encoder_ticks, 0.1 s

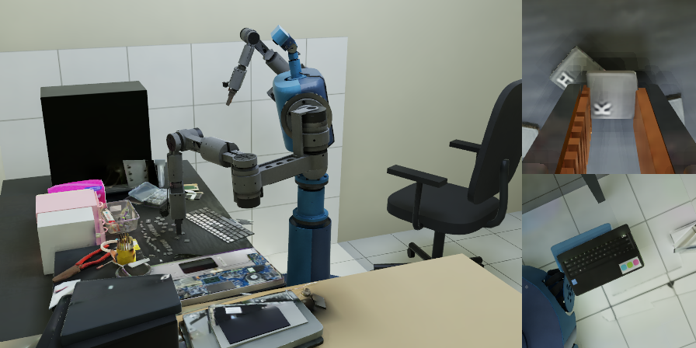R joints -123 8 115 -79 112 25, 324 -486 259, 36 7 -93, -6 -99 -9, 68. L joints -7 53 -87 -87 88 -61, 457 320 26, 0 0 -100, 18 -98 0, 13. Base. Camera 210 1979 819, -1 -94 -34, -100 1 0
654,2144,3358,1153,3326,2331,68,1964,2656,1056,1057,3044,1352,13,0,0,2048

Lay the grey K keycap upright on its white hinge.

654,2144,3358,1153,3326,2331,68,1964,2659,1035,1057,3045,1400,9,0,0,2048
